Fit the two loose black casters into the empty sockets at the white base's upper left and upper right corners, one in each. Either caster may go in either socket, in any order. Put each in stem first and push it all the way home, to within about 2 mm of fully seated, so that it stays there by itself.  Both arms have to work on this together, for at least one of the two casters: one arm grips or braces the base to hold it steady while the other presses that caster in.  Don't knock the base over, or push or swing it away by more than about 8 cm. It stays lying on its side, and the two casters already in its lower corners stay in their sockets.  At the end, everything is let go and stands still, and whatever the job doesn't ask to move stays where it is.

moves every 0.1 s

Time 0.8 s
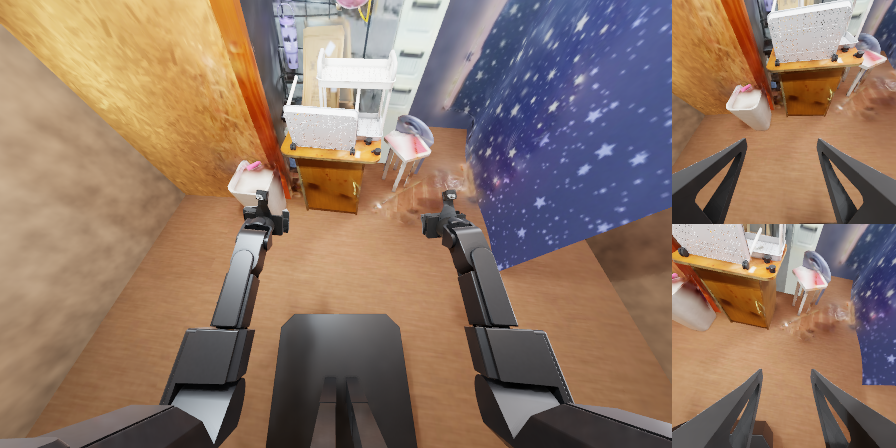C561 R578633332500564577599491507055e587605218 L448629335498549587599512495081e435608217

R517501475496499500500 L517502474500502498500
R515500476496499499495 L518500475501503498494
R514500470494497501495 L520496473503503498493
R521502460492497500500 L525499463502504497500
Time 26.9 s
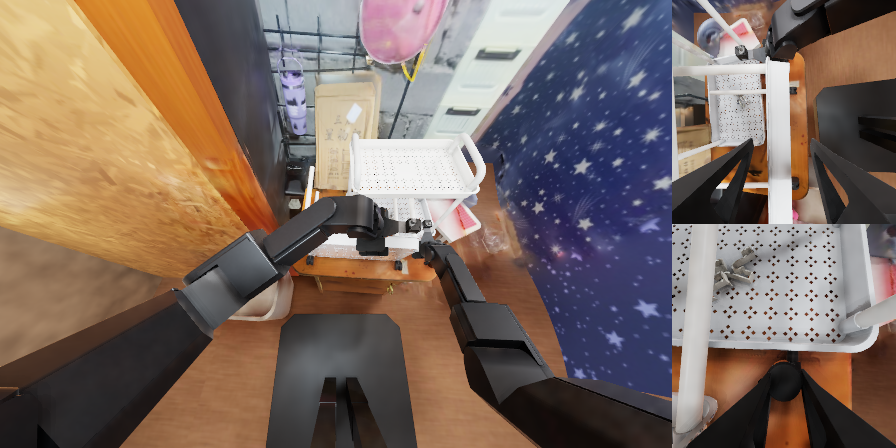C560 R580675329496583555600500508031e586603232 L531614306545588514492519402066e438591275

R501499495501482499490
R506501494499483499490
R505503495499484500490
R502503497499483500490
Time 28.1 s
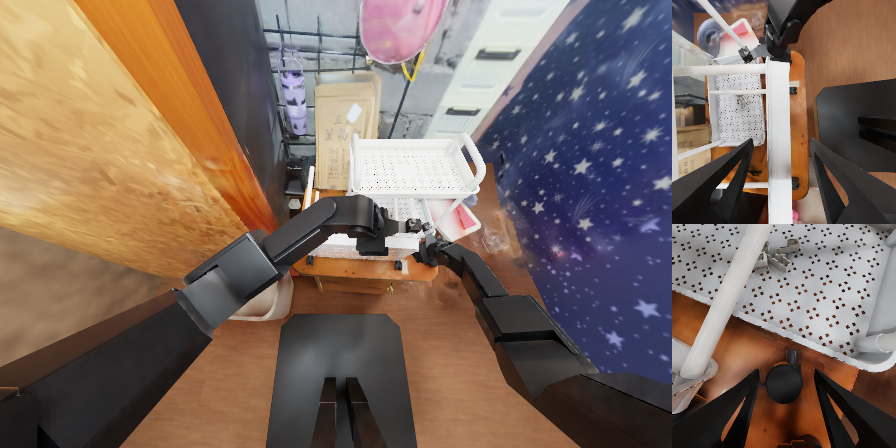C560 R581676327478583551592500540063e598597236 L531614306545588514492519402066e438591275

hold
hold
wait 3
R498500498500504500500 L503506502
R495500497500508500500 L507512505
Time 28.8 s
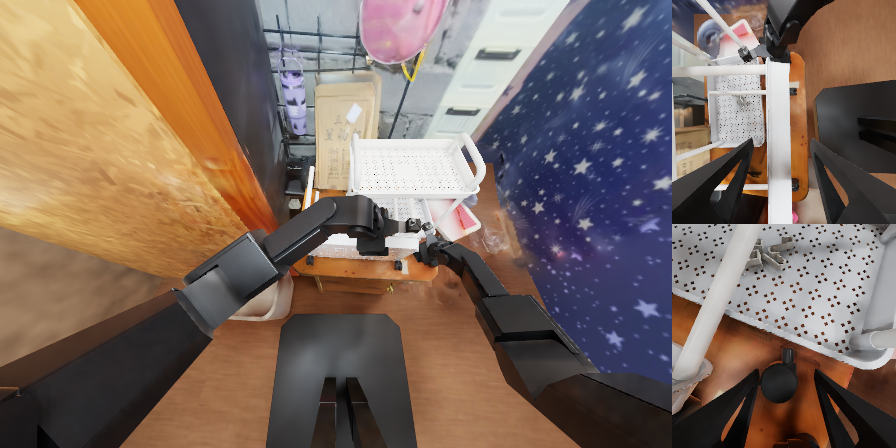C560 R583676328482584551593498536063e598598236 L531616306545588513492519402066e438591275

R491499497501511501500 L508518506500500501486
R482501494501511503500 L510517505500500501486e507497507
R482501494500509503500 L512513503500500500493e508497507
R487499496501506502500 L511508502
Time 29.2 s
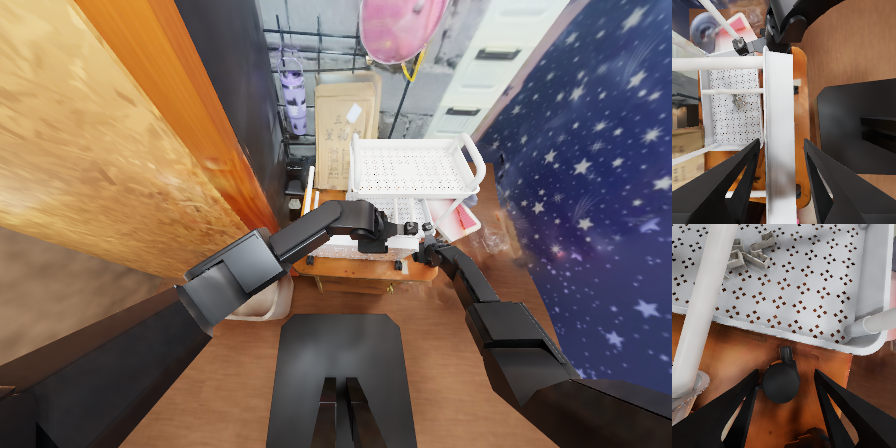C560 R582676327490584553597498522063e593600232 L533622308544589513492518402051e439590277

R491498498502507502495 L510506501
R491499497501508502495 L510505500
R488501495500508503500 L510505499
R488500496500508503500 L509506500
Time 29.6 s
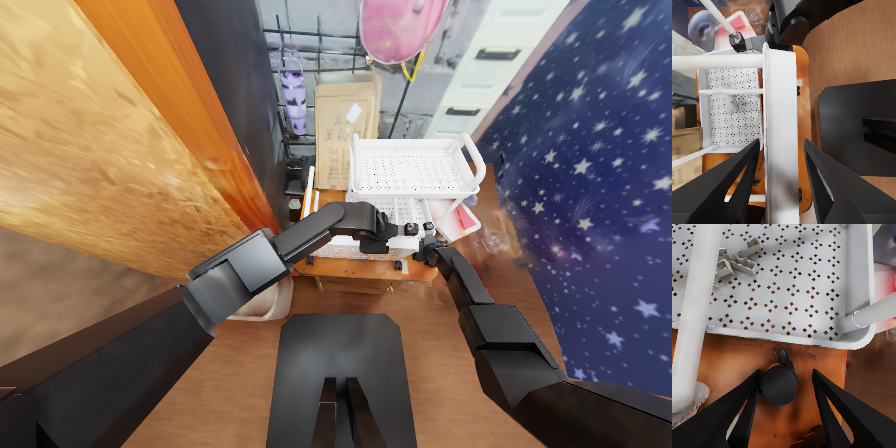C560 R582676327496584554599498511058e589602231 L534625309544589513492518402051e440590277

R490500496501506502500 L509504499
R491499497502509502495 L508502498
R492500496502514502494 L507499498
R489501497504516502492 L507498497
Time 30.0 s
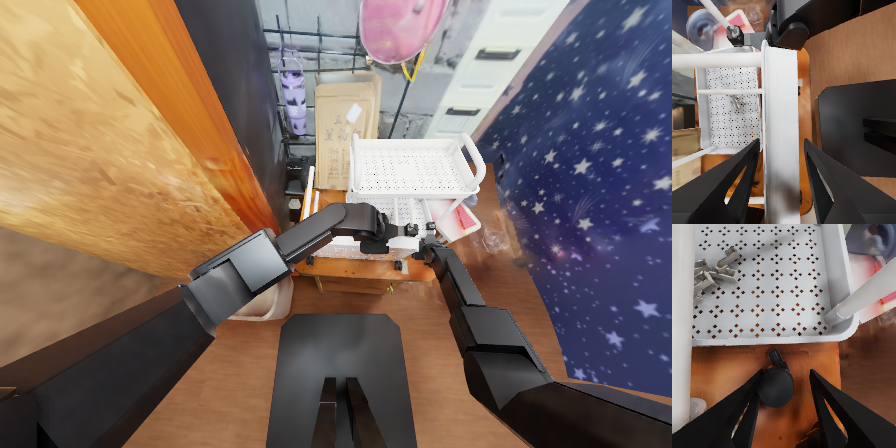C560 R583676328505582556600498494051e583604230 L534626309544589513492518402051e440590277

R488501497506516502500 L507498498
R491502496506513501500 L507498497
R493502495504510501500 L506499498
R494502494502505501460 L502500498500501500460
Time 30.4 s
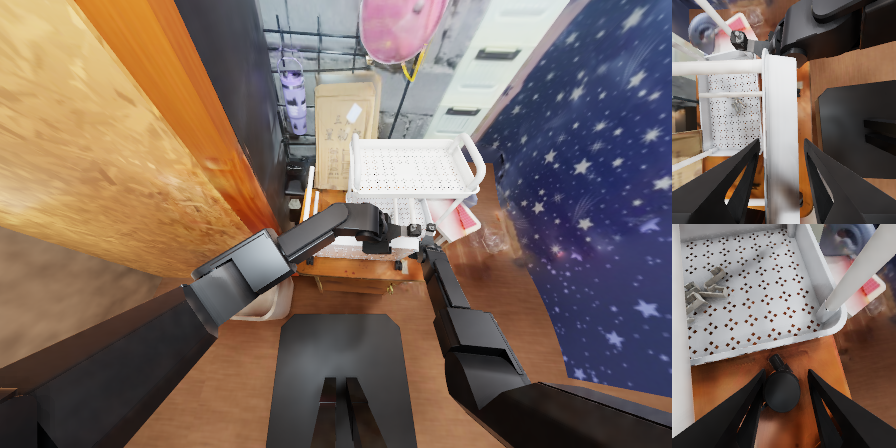C560 R583675329515578561597499478041e576606229 L536625309544589513492519402044e441590277

R493502494500501502460 L501501499500500500460
R494503494499500501466 L500501499500500500463
R495502494500500501471 L500501499500500500467
R494502494500500501471 L500500500500500500467
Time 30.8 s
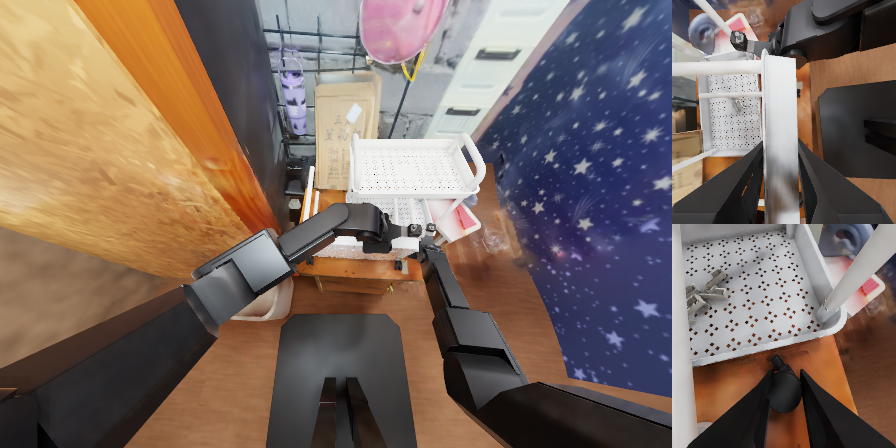C560 R583675329515578561597499477031e575606228 L536625309544589513491519402034e442590277

R494502494500500501471 L500500500500500500467
R494502495
R495502496
R496502497
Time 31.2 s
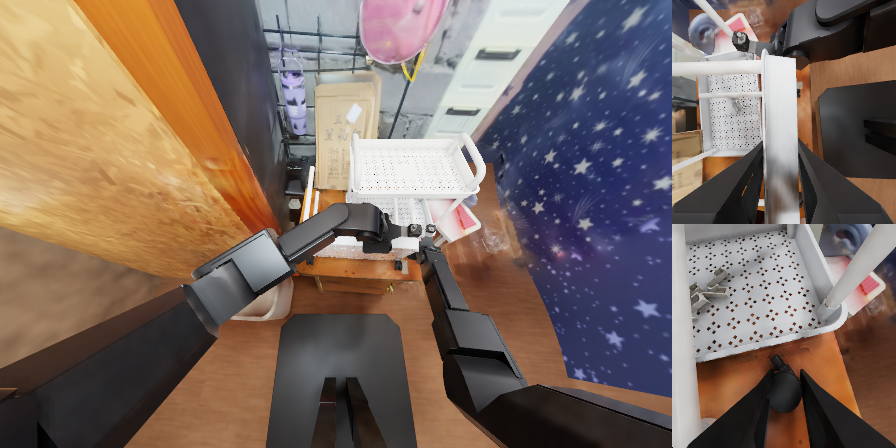C560 R582675328515578561597500477031e575606228 L536625309544589513491519402034e442590277

R497502498
R498502498
R499502498
hold
R499501499499500500514
R499501500500500500514
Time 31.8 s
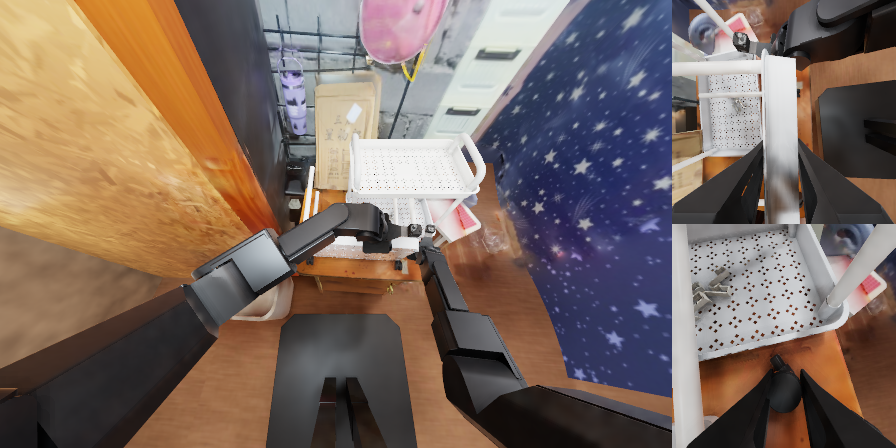C560 R581676327514578561597500477035e575607227 L536625309544589513491519402034e442590277

R499501500500500500513
R502499501
R503498503
R503498503
R503498503
R502499500
R501500497
R499500495
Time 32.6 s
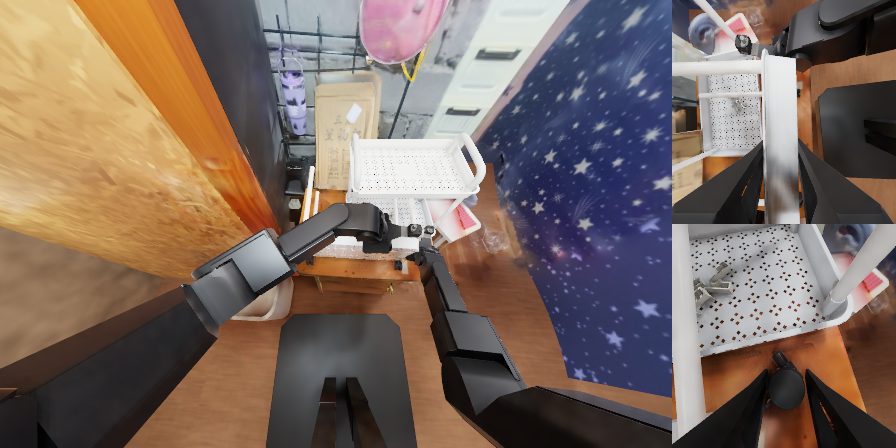C560 R580676327514578561597500477043e574607227 L536625309544589513491519402034e442590277

R500501495
R500501496
R500499499500500500460
R500498499500500500460
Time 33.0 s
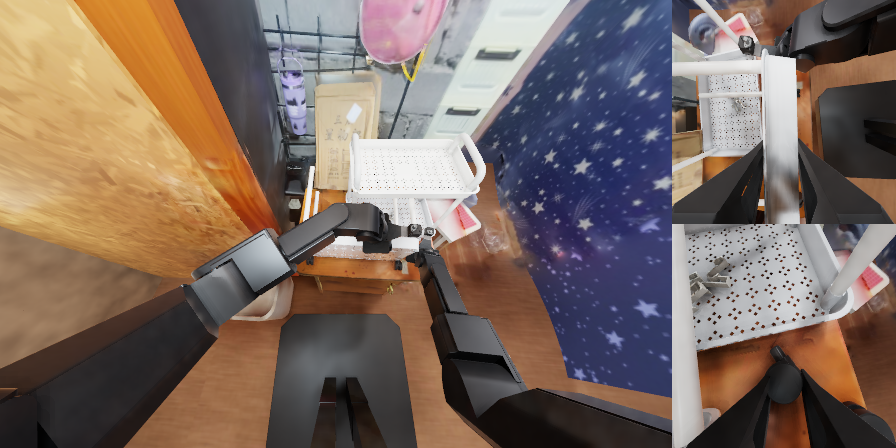C560 R580677325514579560597500477031e574607226 L536625309544589513491519402034e442590277

R500498500501500500470
R500498500501500500470
R499499500500500500470
R499499500
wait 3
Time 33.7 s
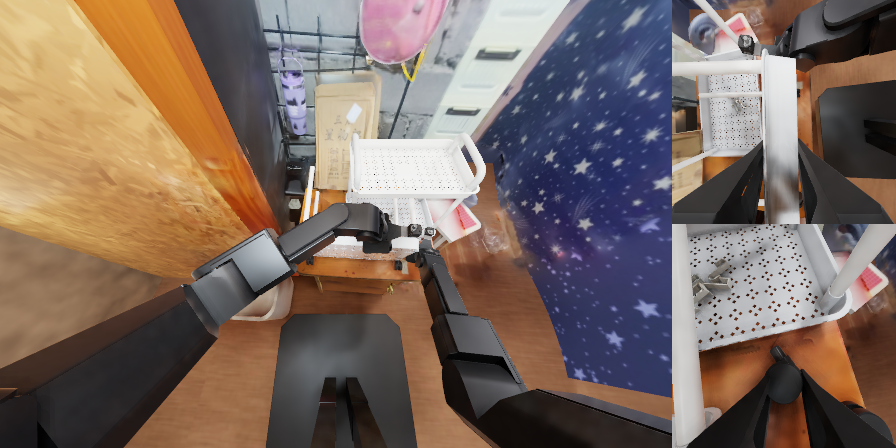C560 R580676325514578561597500477031e574607225 L536625309544589513491519402034e442590277

hold
R499495498
R499491496
R498481493501500501490
R498474491501500502490
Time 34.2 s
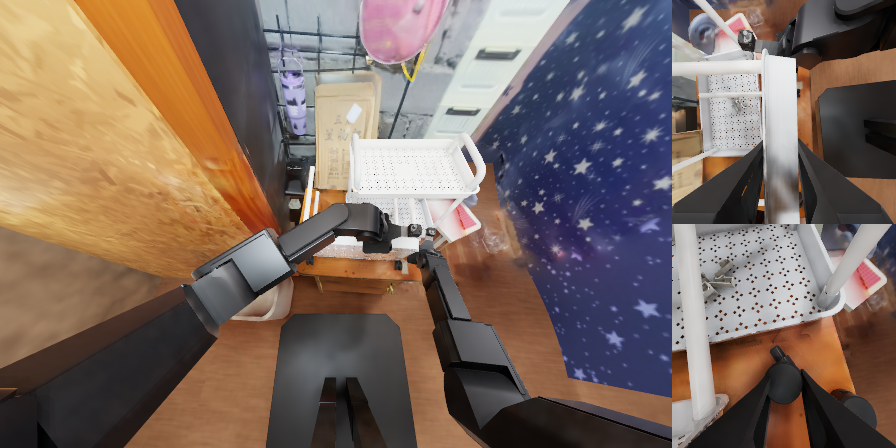C560 R580673322513579559597500478031e574607221 L536625309544589513491519402034e442590277

R501468490501501507490
R505466490501501511490
R513467492501502513490
R519470491500502515490
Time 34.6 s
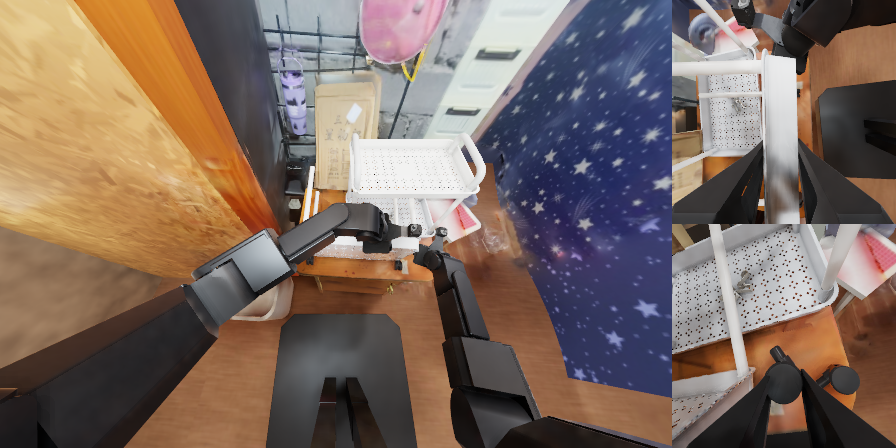C560 R578663317497582557595520476031e575606214 L536625309544589513491519402034e442590277

R524476494500502511490
R522481495500501508490
R514485495500501509490
R515486494499501508490
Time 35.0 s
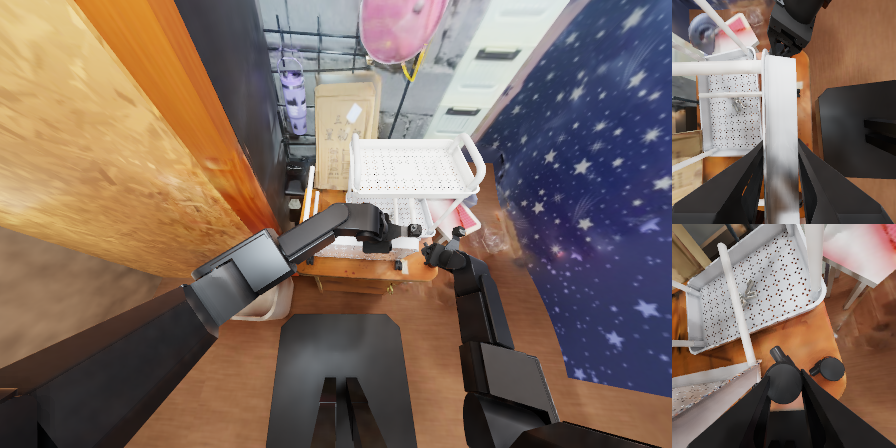C560 R582656314485582556590534474031e579604211 L536625309544589513491519402034e442590277

R518482491499501512490
R521477490499502516490
R525476488498502515490
R524476489498502515490
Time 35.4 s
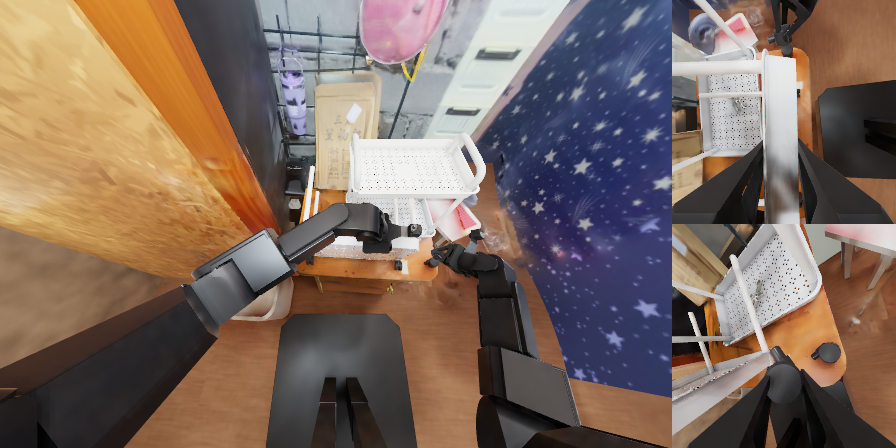C560 R586649309465577553578555471031e582603208 L536625309544589513491519402034e442590277

R520477490499502516490
R519478489499502516490
R512483486498502516490
R506487486497502516490
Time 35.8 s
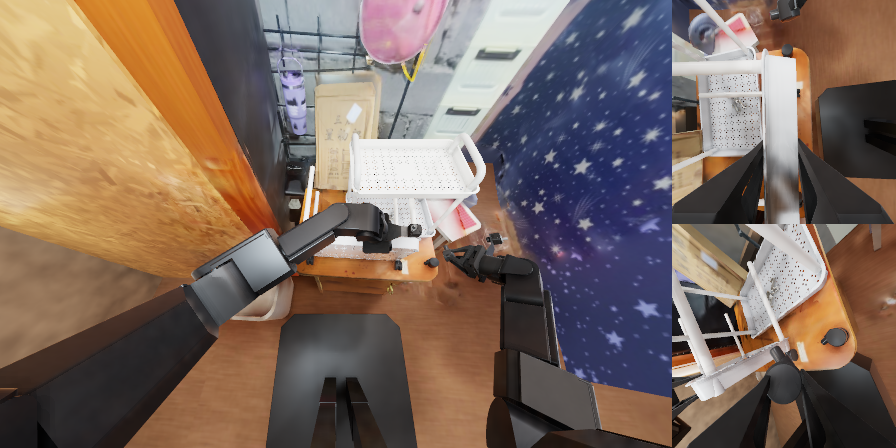C560 R588641304447567552561573468031e585601206 L536625309544589513491519402034e442590277

R495491484497502517490e513492487
R488494484498502518490e514491484
R485498479496499516490
R483496483497500517490
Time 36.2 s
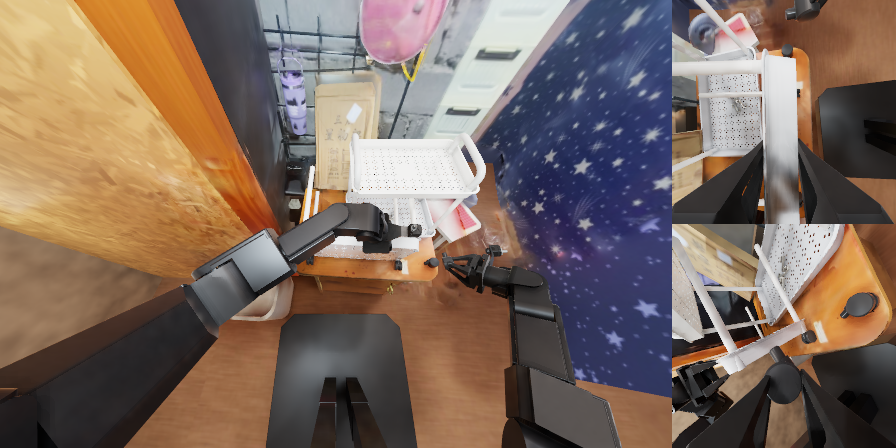C560 R583638297432553551540585464031e587599200 L536625309544589513491519402034e442590277

R481494486498501518490e505494487
R478497483497502519490e506492484
R479502477495499517490
R484496483497500518490
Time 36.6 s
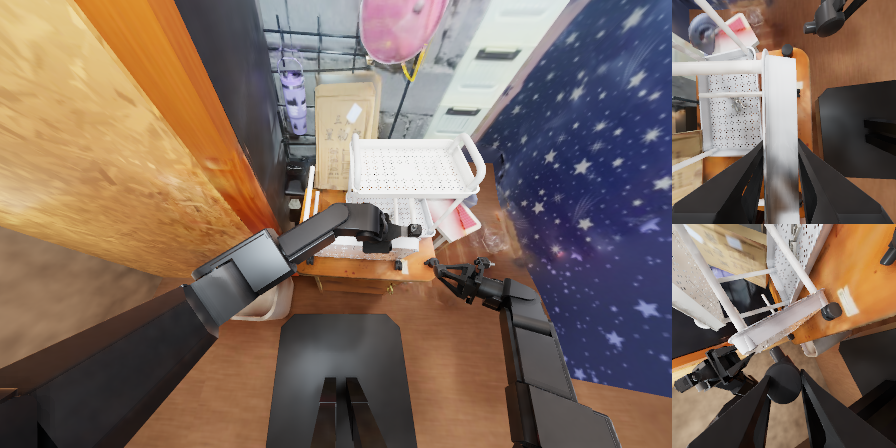C560 R574635291421535550515591461031e587597194 L536625309544589513491519402034e442590277

R482496486498501519490e503495489
R479499483497502520490e503493486
R483508478494499514490
R491505486495501511490
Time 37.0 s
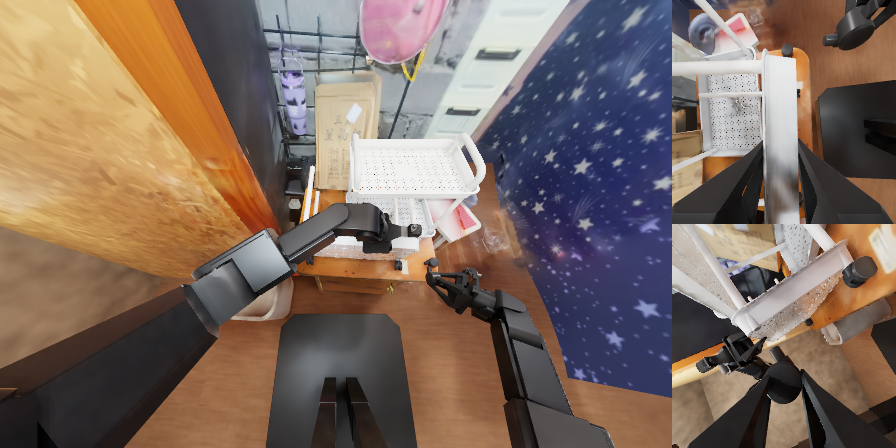C560 R566633285415517550493591459031e586596190 L536625309544589513491519402034e442590277

R492501492497502511490e510494495
R488501490498501512490e512493494
R484507480495498513490
R489503483495501515490
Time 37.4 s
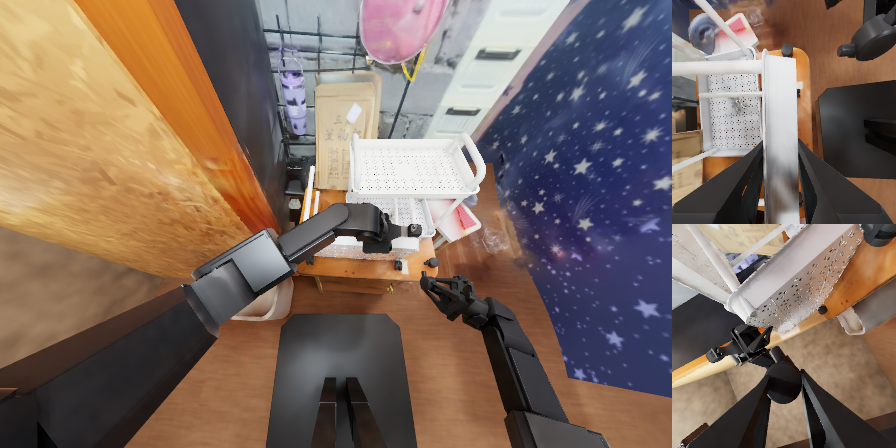C560 R561631281414502551476587457031e587594187 L536625309544589513491519402034e442590277

R492504489496501511490
R489503493497502512490e496500497
R489501495497502513490e496501499
R490505494496500508490
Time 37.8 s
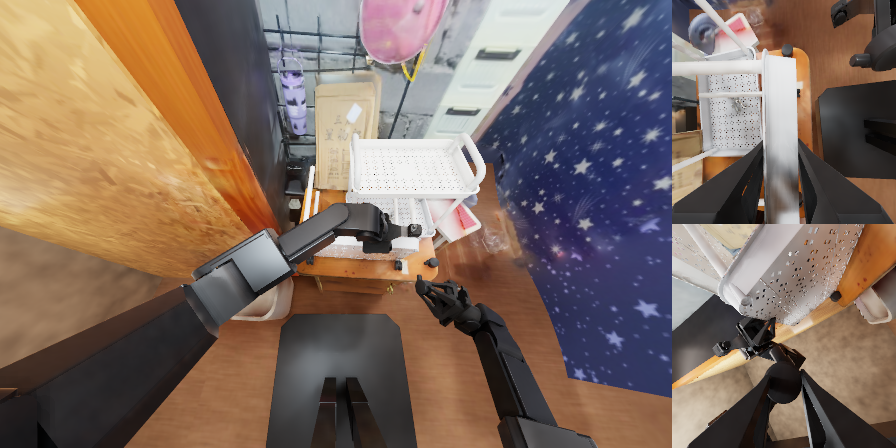C560 R557630278415490552463582455031e585595186 L536625309544589513491519402034e442590277

R496504500497501506490
R497502505498501505490
R498502508499501504490
R498501509499501503490
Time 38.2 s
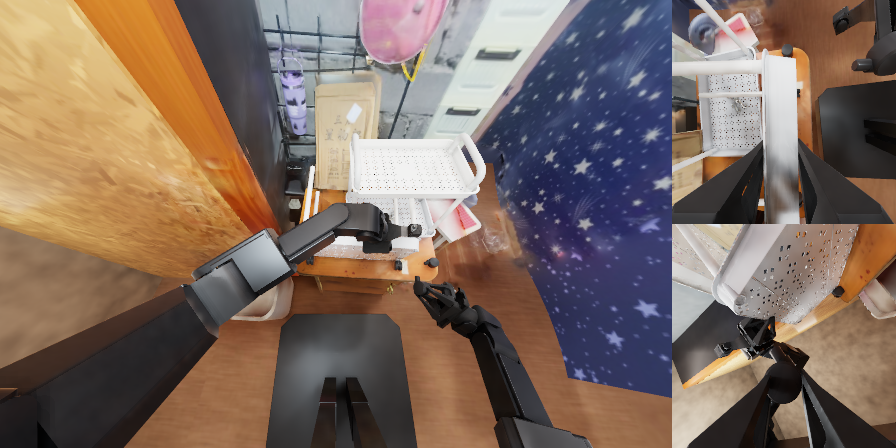C560 R555630278416488552459579453031e584595186 L536625309544589513491519402034e442590277

R499500512
R500498513
R500498514
R500499511
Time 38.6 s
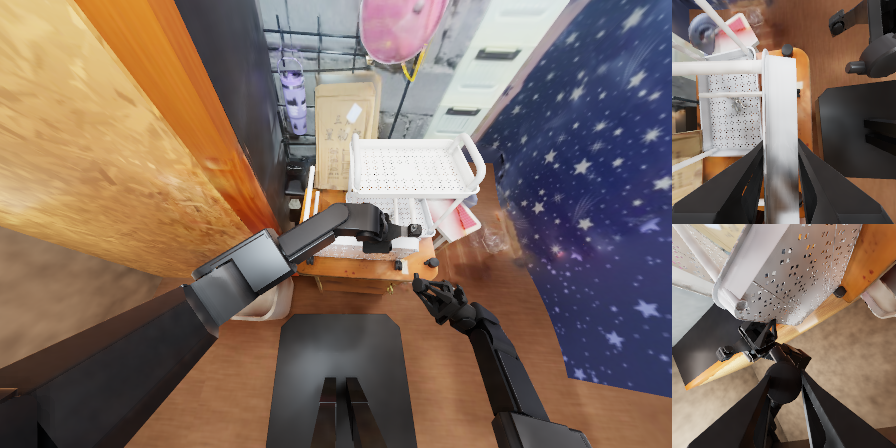C560 R555630280416487552459578453031e584596187 L536625309544589513491519402034e442590277

R501499508
R501500507
R501500506
R501500506
R501500506
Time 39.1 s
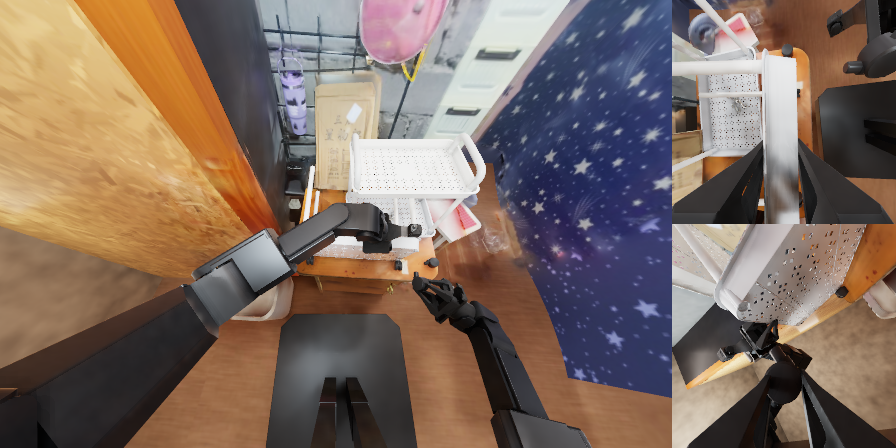C560 R555629281416486552458578453031e584596188 L536625309544589513491519402034e442590277

R501501505
R501501503
hold
hold
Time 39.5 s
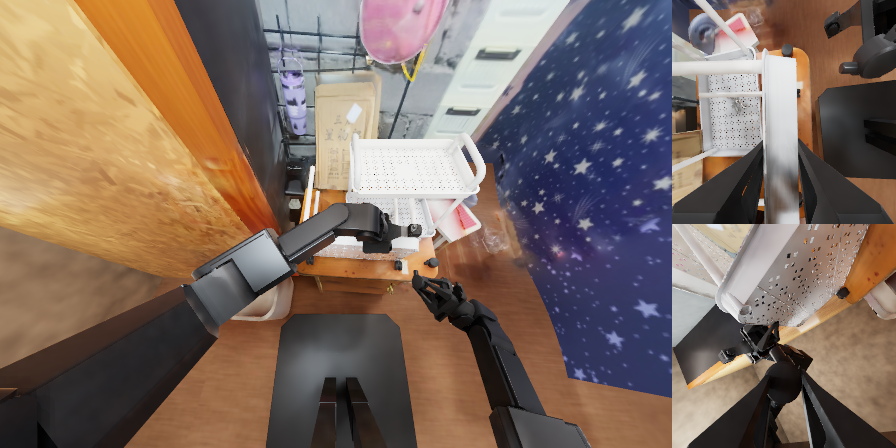C560 R555630282416486553458578453031e584597189 L536625309544589513491519402034e442590277

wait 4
R501500503
R501500507
R502499513
R504498518
R505498519
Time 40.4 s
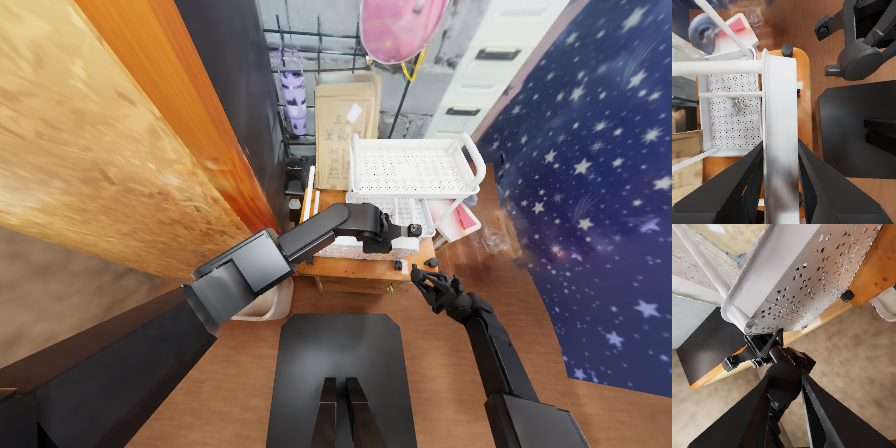C560 R555629287417485553457577454031e584598193 L536625309544589513491519402034e442590277

R507498518e500506516
R507499516e499505514
R506499516
R504499512
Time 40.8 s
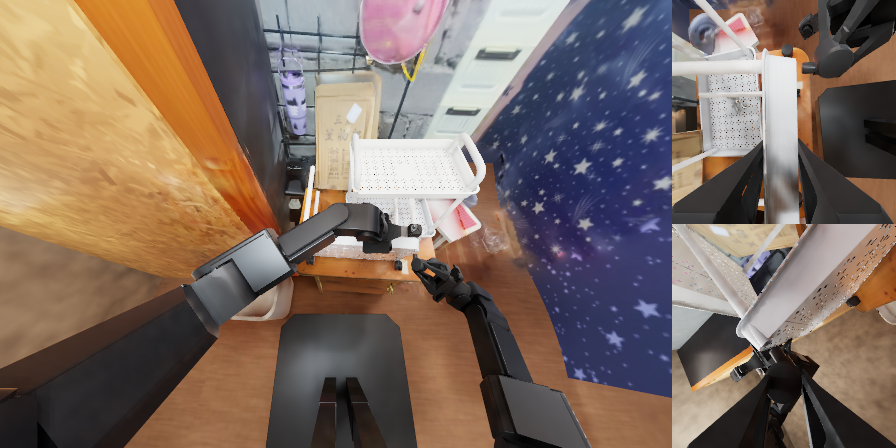C560 R557628294416485553457577454031e584600199 L536625309544589513491519402034e442590277

R503500508
R502500507
R502500508
R503499509 L500500499
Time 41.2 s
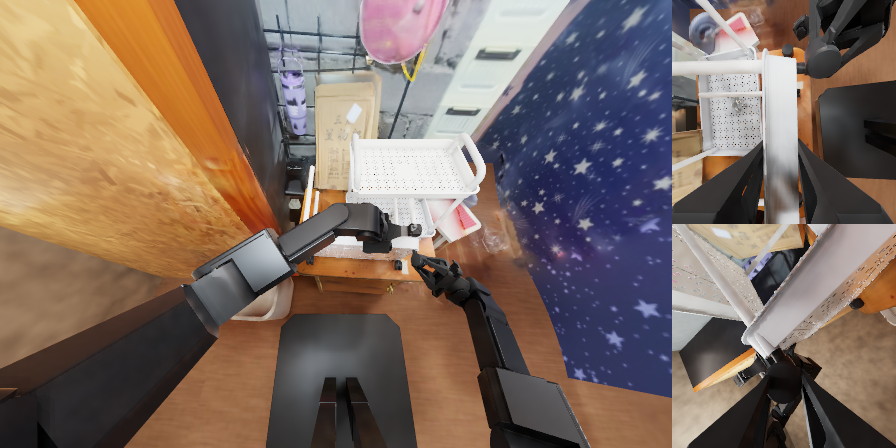C560 R557628297417484553456577453031e584601201 L536625309544589514492519402034e442590277

R503499510 L500500498
R504497512 L500501497
R503495513 L500501496
R502497510e497503509 L500502495
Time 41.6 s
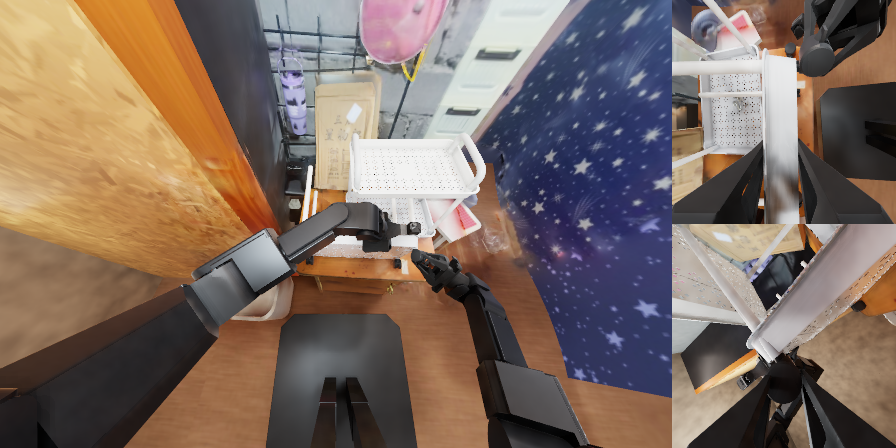C560 R557628300416485553456577453031e585601204 L536625310544589514494519402034e442590277

R502497508e497503507 L500502494
R502497509 L500502493
R501498506 L500502493
R501498505 L500502493
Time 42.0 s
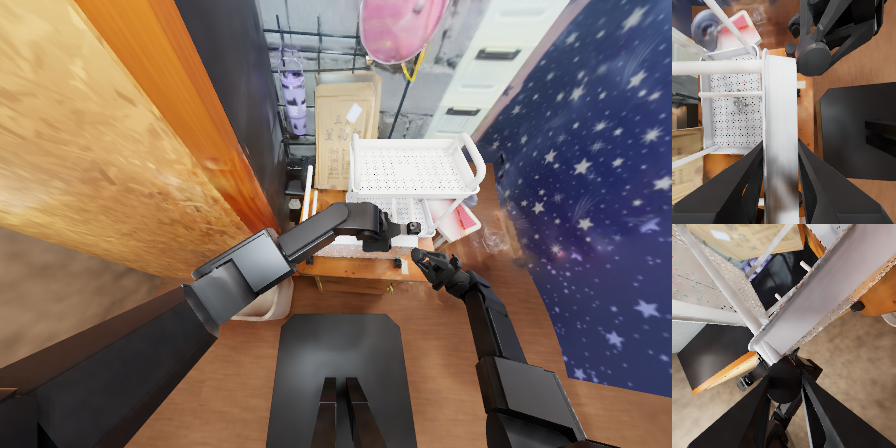C560 R558627301416486552458577452031e585602205 L536625310544589515494519402034e442590277

R501498503 L500502494
R501499501 L500502495
R501499499 L501501496
R501499497 L501501497
R501499497 L500501498
R500500498 L500501498
R501500498 L500501498
R501500498 L500501498
R501500498 L500501498
R501500498 L500501498
L500501498
L500501498
L500501498
R500500498 L500501498
R500500498 L500501498
R500500498 L500501498
R501500498 L500501498
R501500498501501500529 L500501498
R500500498501501500529 L500501498
R500499498500501500526 L500501498
R499500497500499500507
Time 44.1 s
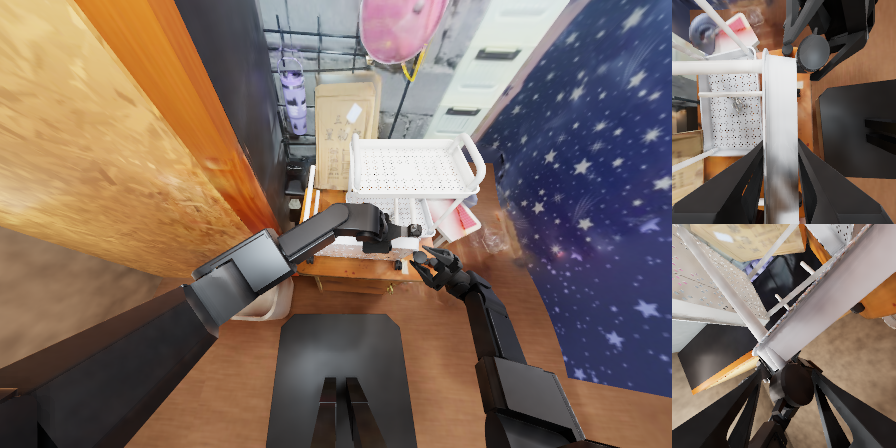C560 R558628301416486553457577453057e584602205 L536625309544589514491519402034e442590277

R499500497
hold
hold
R500501496 L499501501500500500528
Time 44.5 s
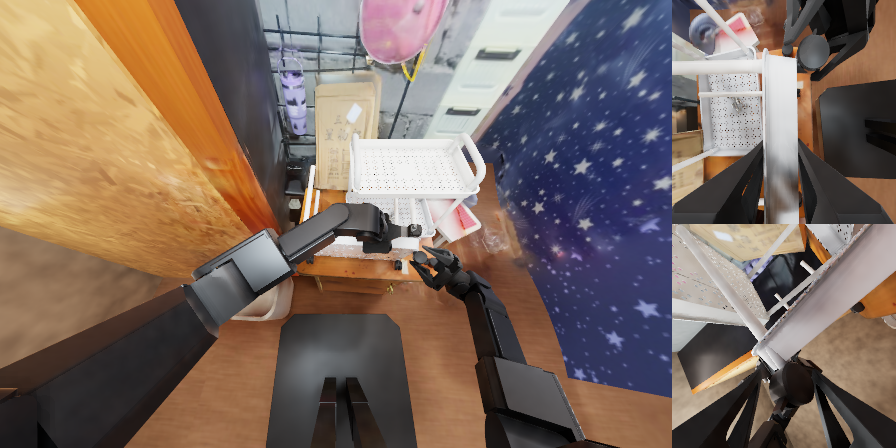C560 R558627301416485553457578454058e584602205 L536625309544589514491519402034e442590277

R501501494 L499501501500500500528
R507504486 L499501501500500501525
R513506477 L500500501500500500506
R519509471499500498496 L498493501
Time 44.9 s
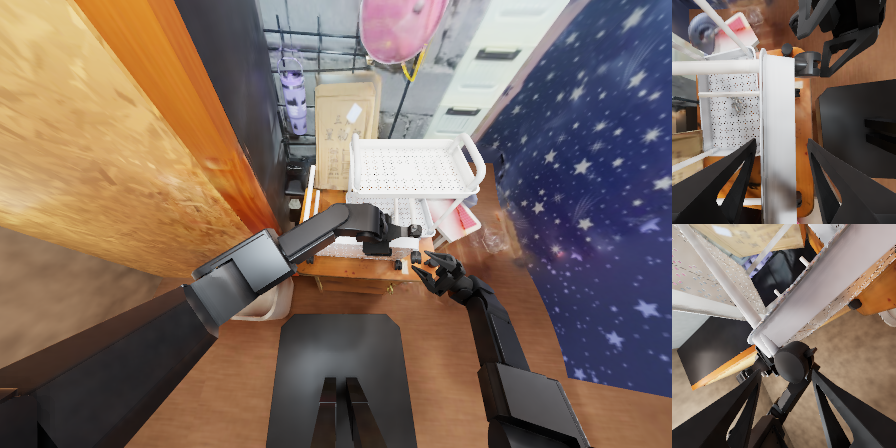C560 R559628296416484551458578454057e584601202 L536625308544589513491519402059e441590277

R521509470500500496500 L496487500
R519507473503499491493 L494474501
R515505473505498488500 L491463501
R508505474506496485500 L486462505502495498500
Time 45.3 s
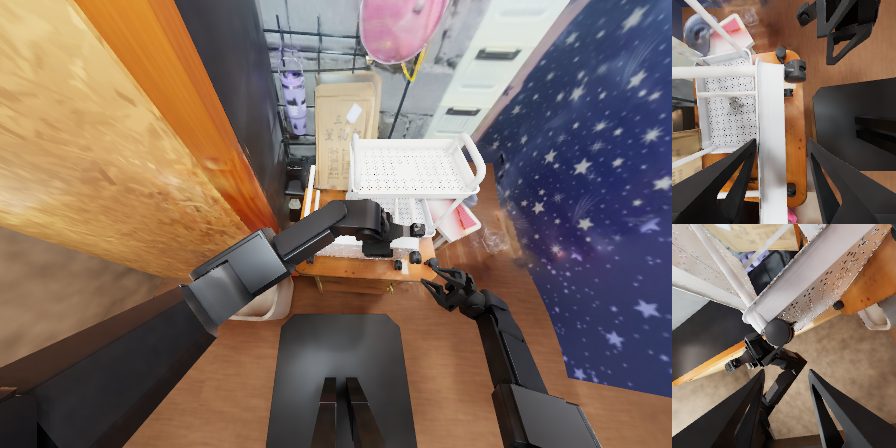C560 R564631286414491549468585459050e587597195 L534618305543590511491516402059e440590277

R506501477508495483500e524482482 L485465507502492497500
R509500483509495483500e531481487 L485476507499488495500e481495501
R511502483508493483500 L485485506498484494500e480497496
R513505490507495484500 L481495504498484497500
